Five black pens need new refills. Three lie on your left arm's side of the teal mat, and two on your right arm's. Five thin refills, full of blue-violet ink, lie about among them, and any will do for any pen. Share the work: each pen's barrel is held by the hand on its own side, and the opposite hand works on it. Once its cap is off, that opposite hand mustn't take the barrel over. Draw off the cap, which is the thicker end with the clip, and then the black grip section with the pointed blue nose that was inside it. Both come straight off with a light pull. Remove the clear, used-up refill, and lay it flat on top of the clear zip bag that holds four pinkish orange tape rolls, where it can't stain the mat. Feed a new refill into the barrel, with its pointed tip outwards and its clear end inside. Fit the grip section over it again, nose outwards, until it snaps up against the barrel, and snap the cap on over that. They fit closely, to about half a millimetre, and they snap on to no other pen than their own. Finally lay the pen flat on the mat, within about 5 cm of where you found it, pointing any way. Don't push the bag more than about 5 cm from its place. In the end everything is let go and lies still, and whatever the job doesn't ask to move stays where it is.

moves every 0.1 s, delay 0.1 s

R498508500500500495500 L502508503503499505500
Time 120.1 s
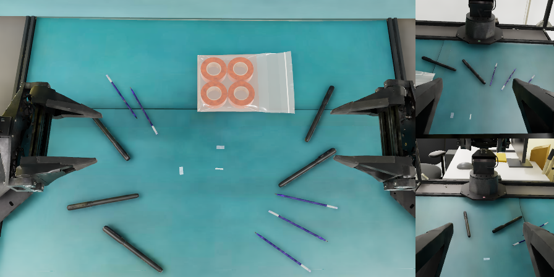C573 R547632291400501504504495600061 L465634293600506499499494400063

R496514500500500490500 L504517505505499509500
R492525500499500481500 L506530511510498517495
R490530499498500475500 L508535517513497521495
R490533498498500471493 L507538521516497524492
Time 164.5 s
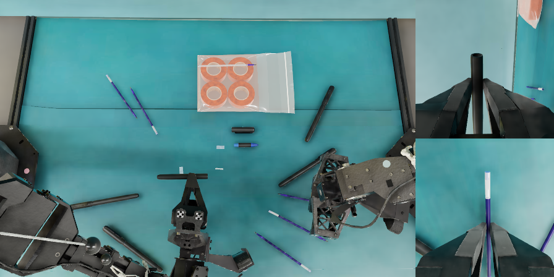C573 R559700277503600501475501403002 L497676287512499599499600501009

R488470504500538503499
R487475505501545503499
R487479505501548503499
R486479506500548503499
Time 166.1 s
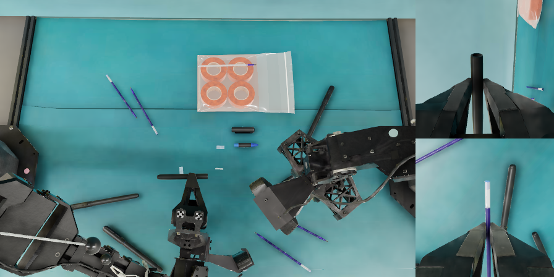C573 R550679283504600502446501584001 L497676287512499599499600501009

R440497500501537503500
R429506496500533503500
R438502503500522503500
R450492512500513504500
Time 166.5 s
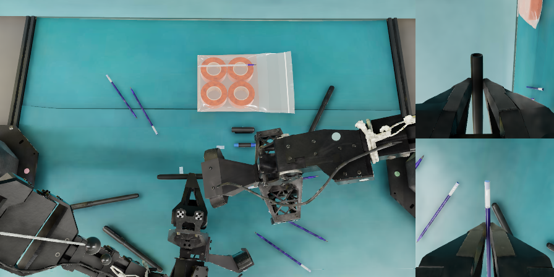C573 R532681282505600501488499599001 L497676287512499599499600501009

R465486515500507504500
R473486513500504504500
R482487507500502504500
R488488504500501504500
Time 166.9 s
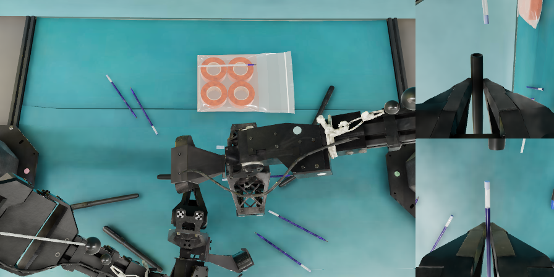C573 R522681285506600501496499600001 L497676287512499599499600501009

R491489503500500504500
R493489503500501504500
R492490504500501504500
R492489503500501504500
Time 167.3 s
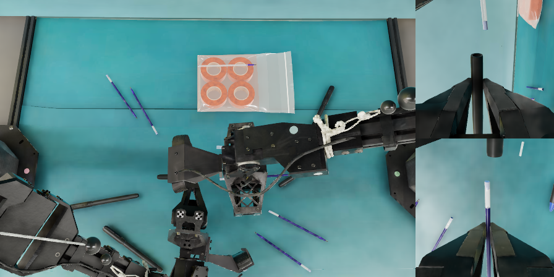C573 R521681285506600501496499600001 L497676287512499599499600501009

R494490503499501504500
R497492502
R498494501
R498495499
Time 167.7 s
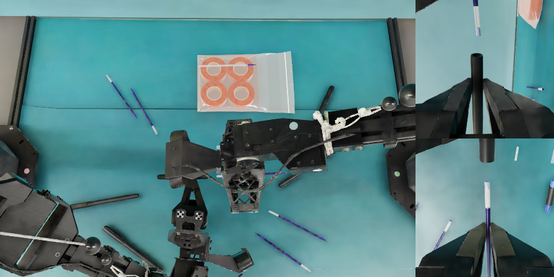C573 R520679286504600501497499600001 L497676287512499599499600501009

R499496499
R500497499
hold
hold
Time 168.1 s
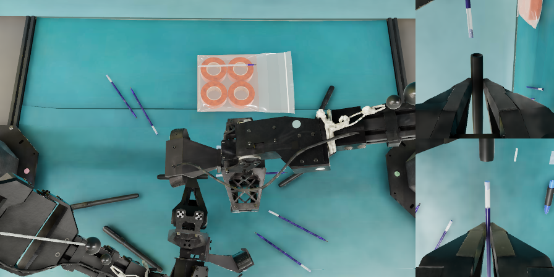C573 R519678286502600501497499600001 L497676287512499599499600501009

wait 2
R497502499
R495503500
R493504500
R493508499
R495509500
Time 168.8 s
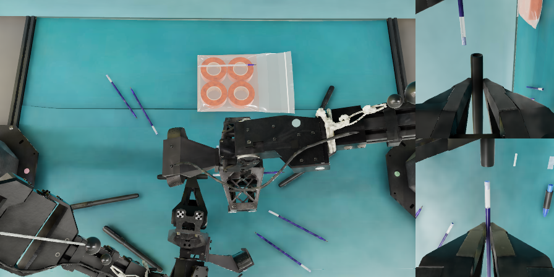C573 R518677286500600501497499600001 L497676287512499599499600501009

R498509499
R499508500
R500508500
R501508499
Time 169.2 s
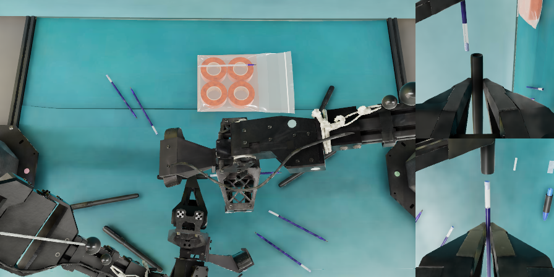C573 R517677286500600501497499600001 L497676287512499599499600501009

R500507500
R500505500
R499503500
hold
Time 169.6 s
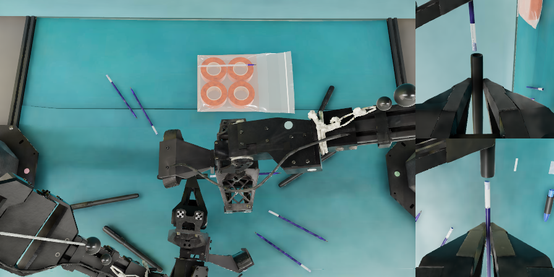C573 R517679286502600501497499600001 L497676287512499599499600501009

hold
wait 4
R500500500500501500500
R498499500
R497500500500501502500
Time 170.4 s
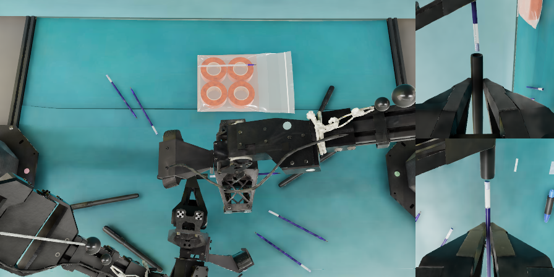C573 R516679286502600501497499600001 L497676287512499599499600501009

R496500500
R496500500500501502500
R497500500
R496500500500501502500
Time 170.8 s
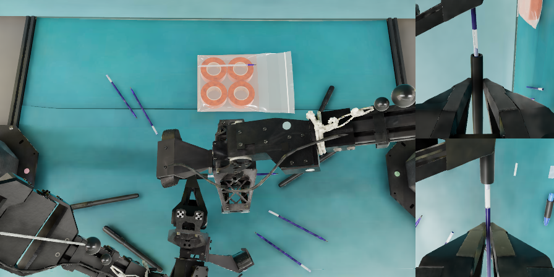C573 R515679286500600501498499600001 L497676287512499599499600501009

R497500500500501502500
R498500500
R495500500500500501500
R493500500
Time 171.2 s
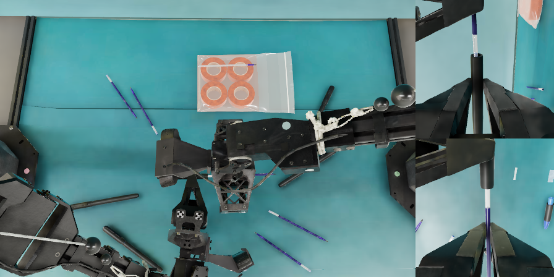C573 R514679286499600501498499600001 L497676287512499599499600501009

R494500500
R494500500
R493500500
R493500500
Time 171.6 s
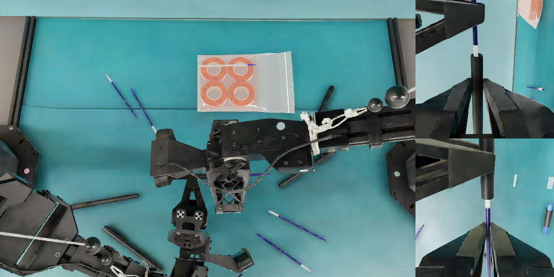C573 R512679286498600501498499600001 L497676287512499599499600501009

R493500499
R493500499
R493500500500499500500
R496499500
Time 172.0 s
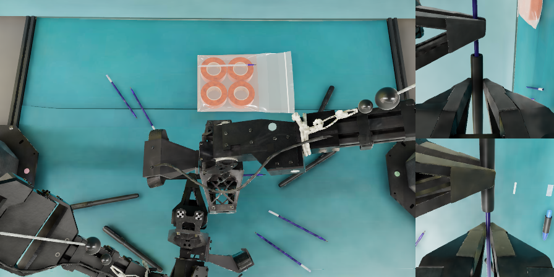C573 R509680286498600501498499600001 L497676287512499599499600501009

hold
hold
hold
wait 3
R500499500500500501514
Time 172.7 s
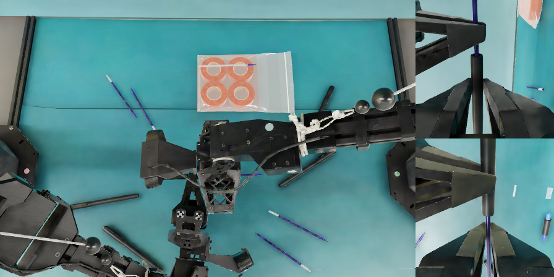C573 R509680286498600501497499600001 L497676287512499599499600501009

R500500500500500500510
R500499500500500500507
hold
hold
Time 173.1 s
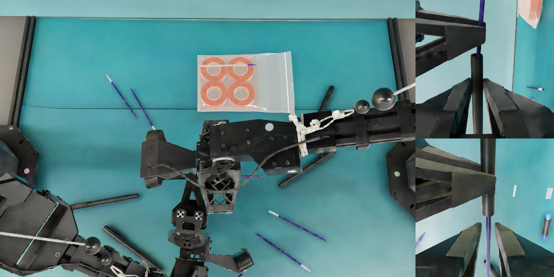C573 R509680286498600501497499600011 L497676287512499599499600501009

hold
R509501500500500504500
R519502500500500507500
R526500501500500510500
R528499501500500511500
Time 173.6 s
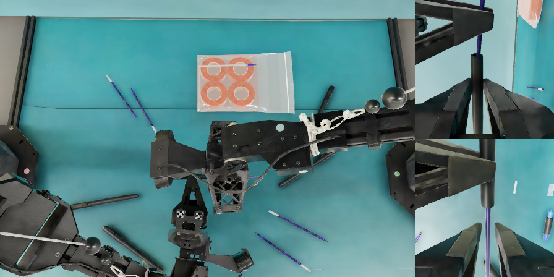C573 R512681286494600501497499600011 L497676287512499599499600501009

R523499500500500509500
R518500501500500507500
R511501500500500504500
R506500499
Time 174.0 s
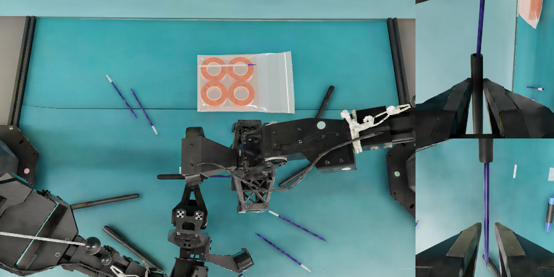C573 R519681286484599501497499600011 L497676287512499599499600501009

R504500499500500501489
R503500499500500501489
R502499499
R502499500
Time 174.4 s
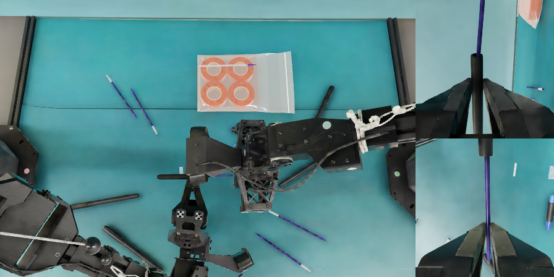C573 R520681286483598501497499600001 L497676287512499599499600501009

R503500499
hold
R494499500500500498499
R485498499
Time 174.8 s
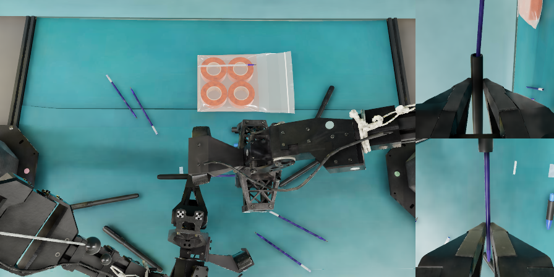C573 R520681286483598501497499600001 L497676287512499599499600501009

R478497498500499497499
R476499499500500497499
R482501500
R485502500500500498499
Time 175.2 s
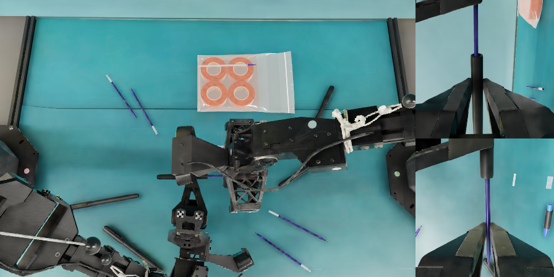C573 R515679286485599501497499600001 L497676287512499599499600501009

R486502500
R487503499500500498499
R488502500
R490502499500500498499
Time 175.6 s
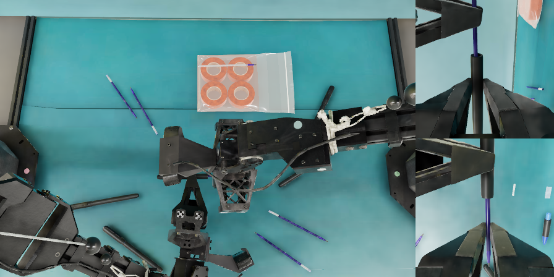C573 R511679286487599501497499600001 L497676287512499599499600501009

R490501500
R490503500
R489502500
R492502500
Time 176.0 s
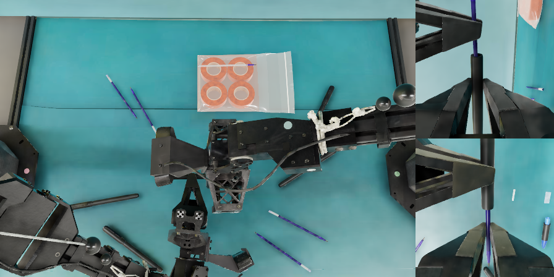C573 R509679286488599501497499600001 L497676287512499599499600501009

R494502500
R495502500
R496502500
R497503500500500499514
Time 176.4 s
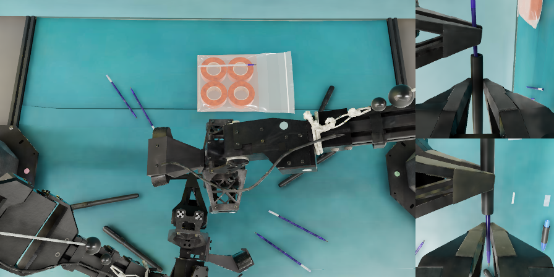C573 R508679286488599501497499600001 L497676287512499599499600501009

R497502500500500499511
R498502500500500499508
hold
hold
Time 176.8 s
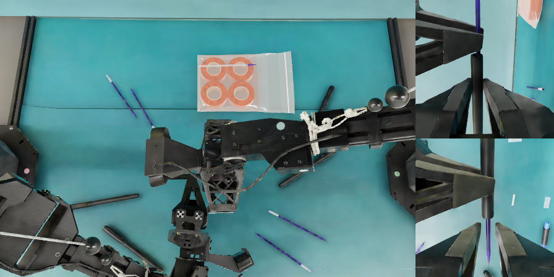C573 R507679286489599501497499600011 L497676287512499599499600501009

hold
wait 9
R500489501500500500507
R500477502500500500507
R499478521500500501506
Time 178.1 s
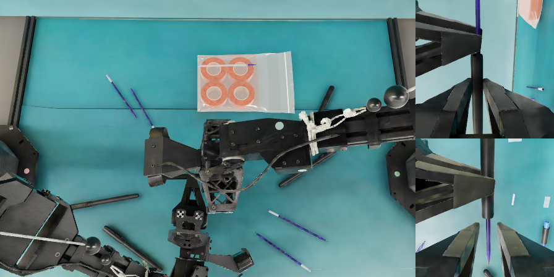C573 R507678286490599501497499600016 L497676287512499599499600501009

R499483540
R515501552
R532517552500503503500
R545533539500503503500
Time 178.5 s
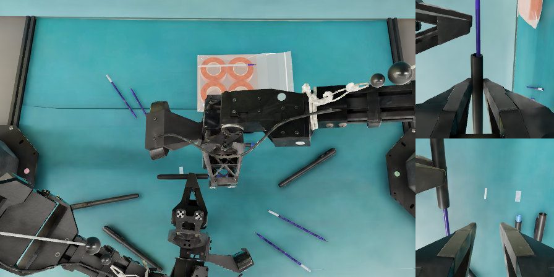C573 R510677298490600501497499600020 L497676287512499599499600501009

R551542528500503502500
R536543516
R522542508
R510532503
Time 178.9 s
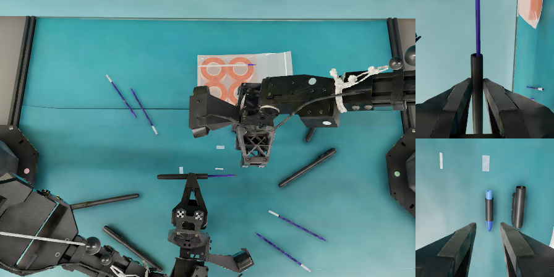C573 R523691307488599501500499600020 L497676287512499599499600501009

R507527500
R506517500
R505511500
R505507500
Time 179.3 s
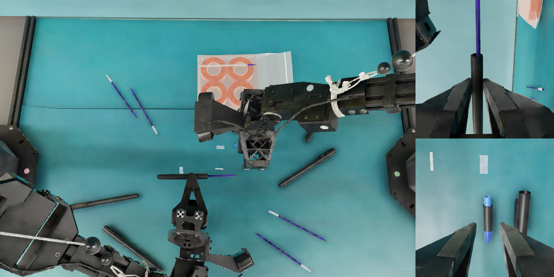C573 R524697308487599501499499600020 L497676287512499599499600501009

R506506500
R506506500
R506506500
R504504501
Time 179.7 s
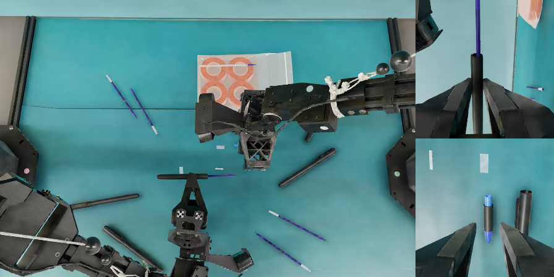C573 R524698307487599501499499600020 L497676287512499599499600501009

R503503501
hold
hold
hold
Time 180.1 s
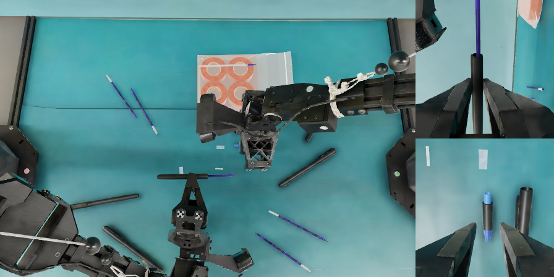C573 R525699308488599501499499600020 L497676287512499599499600501009

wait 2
R499503500
R499506500
R499508500
R500508500
R500509499
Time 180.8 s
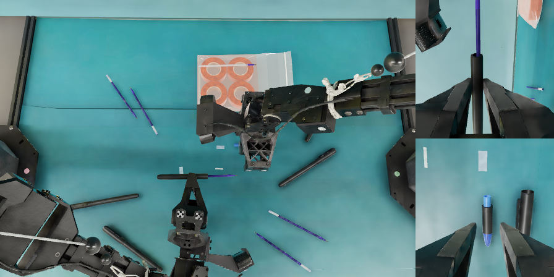C573 R525701308488599501499499600020 L497676287512499599499600501009

R500509499
R500506500
R500502499
hold
